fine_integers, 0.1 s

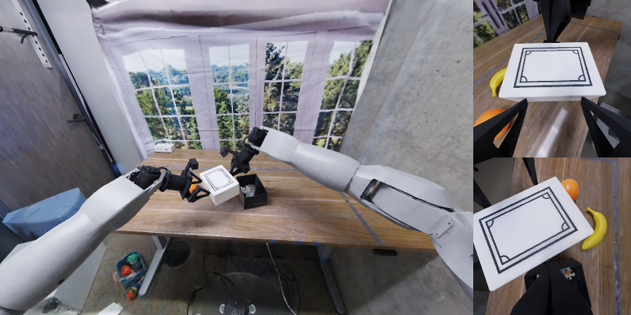R 704 81 162, 2 52 -86, 100 5 5, 0. L 628 199 151, 42 -72 -56, -87 -50 0, 89. Base. Camera 153 62 574, 86 0 -51, 0 -100 0
70440,8082,16156,-18651,-19875,-5720,0,62848,19920,15054,20986,-12110,11173,8929,0,0,0

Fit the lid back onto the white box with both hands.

71060,6287,17062,-18964,-19641,-6027,0,63887,18341,15470,20589,-12426,11288,8919,0,0,-20
